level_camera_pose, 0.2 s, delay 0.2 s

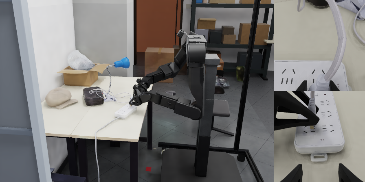R -6 733 1868, -43 44 -79, -88 0 48, 39. L -40 734 1776, -78 48 40, 45 0 89, 22. Camera 802, 0 34 94, 100 0 0
R499683717457544421412500548039 L490684694422548540545500589022

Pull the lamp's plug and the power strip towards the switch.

R499683717457543421412500548040 L490686694422549539545500589006
